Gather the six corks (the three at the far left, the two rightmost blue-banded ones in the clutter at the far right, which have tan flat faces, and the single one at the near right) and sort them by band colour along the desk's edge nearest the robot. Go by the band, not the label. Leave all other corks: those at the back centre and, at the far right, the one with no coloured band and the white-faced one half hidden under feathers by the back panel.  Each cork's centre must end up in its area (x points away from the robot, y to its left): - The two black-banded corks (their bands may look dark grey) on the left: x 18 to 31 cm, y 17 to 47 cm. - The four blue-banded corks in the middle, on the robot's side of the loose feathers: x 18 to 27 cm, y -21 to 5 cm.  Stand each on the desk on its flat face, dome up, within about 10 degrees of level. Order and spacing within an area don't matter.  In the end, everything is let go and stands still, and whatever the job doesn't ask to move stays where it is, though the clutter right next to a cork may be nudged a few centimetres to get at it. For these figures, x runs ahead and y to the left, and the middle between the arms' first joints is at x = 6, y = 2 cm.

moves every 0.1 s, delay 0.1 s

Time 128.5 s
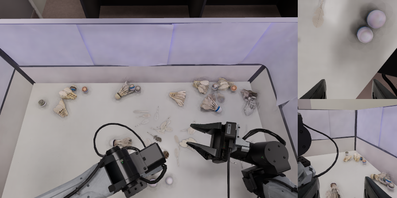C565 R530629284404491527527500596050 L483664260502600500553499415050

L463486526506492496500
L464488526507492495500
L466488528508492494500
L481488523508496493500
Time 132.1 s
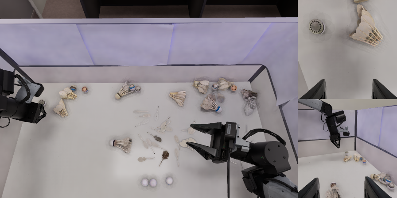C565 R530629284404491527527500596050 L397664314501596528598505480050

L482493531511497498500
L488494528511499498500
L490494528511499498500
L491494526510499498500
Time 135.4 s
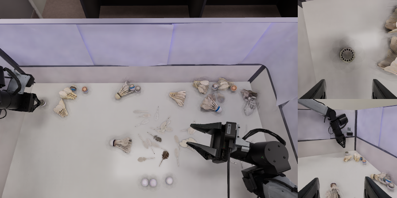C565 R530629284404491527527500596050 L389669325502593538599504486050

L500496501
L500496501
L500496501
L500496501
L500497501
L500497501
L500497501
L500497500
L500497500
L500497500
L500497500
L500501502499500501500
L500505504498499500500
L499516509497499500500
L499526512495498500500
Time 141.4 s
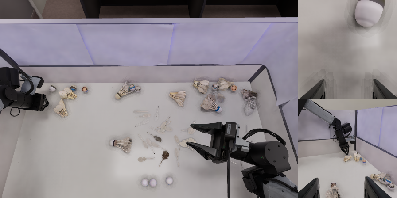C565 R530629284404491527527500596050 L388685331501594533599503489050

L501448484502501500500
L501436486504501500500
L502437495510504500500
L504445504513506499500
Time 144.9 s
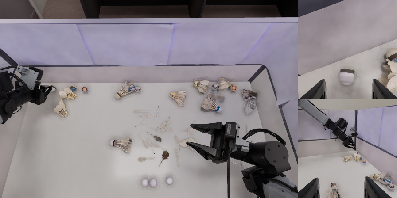C565 R530629284404491527527500596050 L396670345518566573594511467050

L500495503
L499496502
L499496502
L499497502
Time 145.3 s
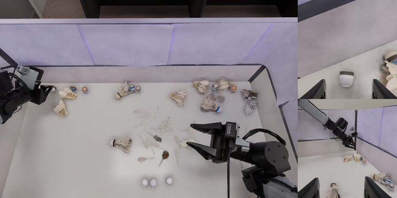C565 R530629284404491527527500596050 L396669346519565574594511467050

L499497501
L499497501
L499497501
L499497501
L499497501
L499497501
L499498501
L499498501
L499499501
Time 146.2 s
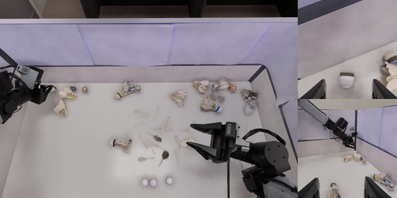C565 R530629284404491527527500596050 L396669346519564574594511467050

L499499500
L498499500
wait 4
L499503502
L499508503
L499519506
L499529508
L499527506500500500500
L499524505
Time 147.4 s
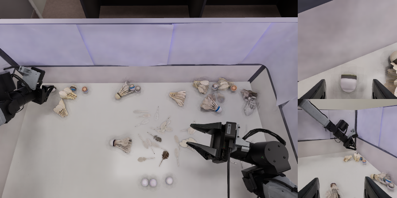C565 R530629284404491527527500596050 L396676348519565574594511466050

L499517506
L499515507
L499514505
L499512504
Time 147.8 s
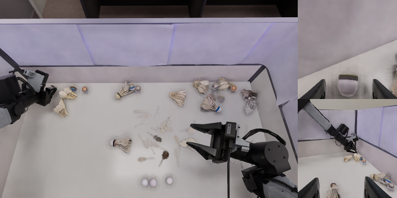C565 R530629284404491527527500596050 L396681349519564574594512467050

L499511503
L500511503
L500512503
L500510502
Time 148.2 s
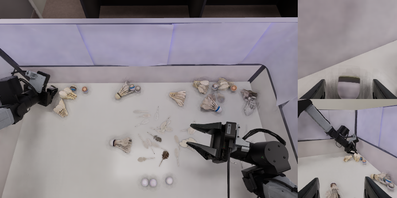C565 R530629284404491527527500596050 L395683350519564575594512467050

L500509502
L500508502
L500506502
L500505501
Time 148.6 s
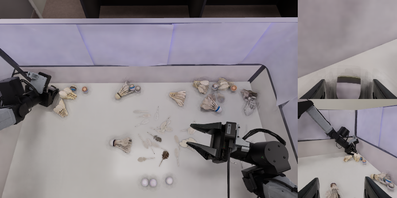C565 R530629284404491527527500596050 L395685350519564575594512467050

L500504501
L500503501
L500503501
L500503500
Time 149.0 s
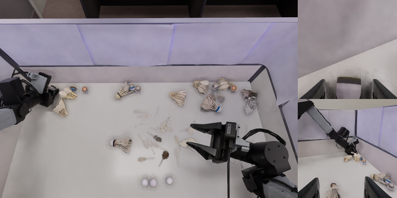C565 R530629284404491527527500596050 L395685350519564575594512467050

L500503500
L500503500
L500503500
L500503500
L500503500
L500503500
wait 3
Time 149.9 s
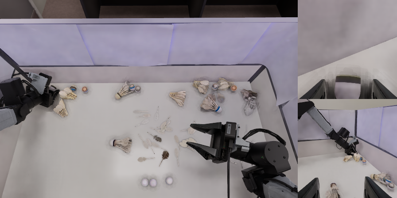C565 R530629284404491527527500596050 L395686350519564575594512467050

hold
L500499501500500500495
L500499501500500500495
L500499501500500500490
L500499501500500500490
L500499501500500500490
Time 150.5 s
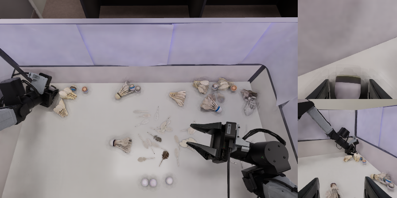C565 R530629284404491527527500596050 L395686350519564575594512467037

L500499501500500500490
L500499501500500500490
L500499501500500501490
L500499501500500500490
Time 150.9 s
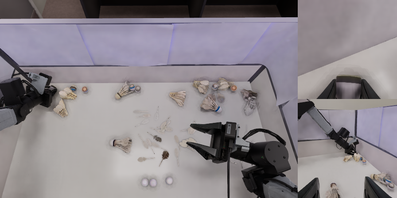C565 R530629284404491527527500596050 L395686350519564575593512467024

L500499501500500500490
L500499500500500500495
L500500500500500500495
L500493500500500500495
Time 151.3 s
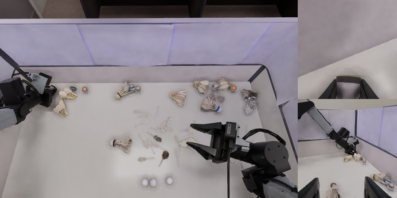C565 R530629284404491527527500596050 L395686350519564575593512466024

L500486499500500500505
L501470498
L501453497
L501435496
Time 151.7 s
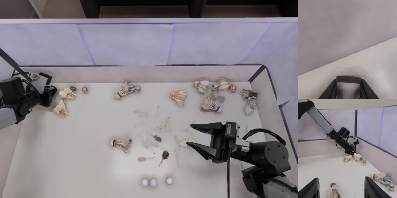C565 R530629284404491527527500596050 L395685350519566573594510466024

L501422496
L504430489500497499500
L506447480495494497500
L511472467487489493500
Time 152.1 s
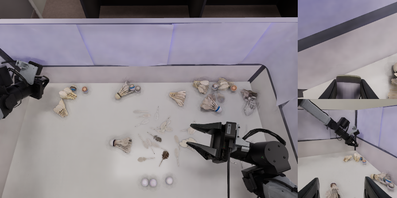C565 R530629284404491527527500596050 L395664350518563576594512467024

L511488460482484490500
L515494456480481489500
L515497453480479488500
L514499450479478488500
